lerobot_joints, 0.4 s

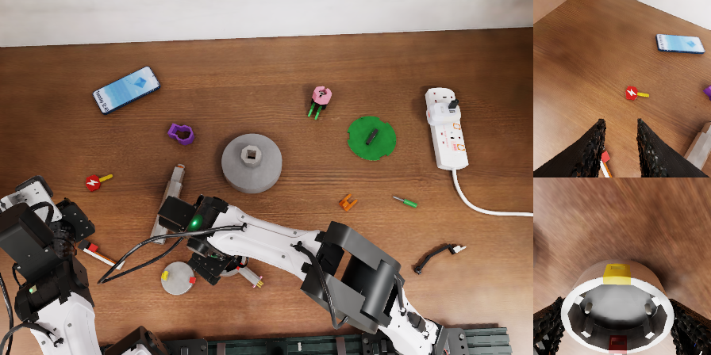R joints 61 126 93 -58 -1 12, 197 113 23, -2 0 -100, 75 -66 -2, 80. L joints 32 56 34 -18 6 -1, 269 399 169, 70 32 -63, 47 -88 7, 31. Camera 33 24 906, 35 0 -94, -4 -100 -1
{"right_j1.pos": 60.8, "right_j2.pos": 125.9, "right_j3.pos": 93.0, "right_j4.pos": -58.2, "right_j5.pos": -1.0, "right_j6.pos": 12.3, "right_grip.pos": 85, "left_j1.pos": 32.0, "left_j2.pos": 55.6, "left_j3.pos": 34.2, "left_j4.pos": -18.0, "left_j5.pos": 5.9, "left_j6.pos": -0.5, "left_grip.pos": 33}

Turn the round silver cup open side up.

{"right_j1.pos": 60.8, "right_j2.pos": 126.7, "right_j3.pos": 92.7, "right_j4.pos": -57.4, "right_j5.pos": -0.1, "right_j6.pos": 11.4, "right_grip.pos": 71, "left_j1.pos": 31.0, "left_j2.pos": 58.7, "left_j3.pos": 37.9, "left_j4.pos": -18.9, "left_j5.pos": 0.8, "left_j6.pos": 0.3, "left_grip.pos": 33}
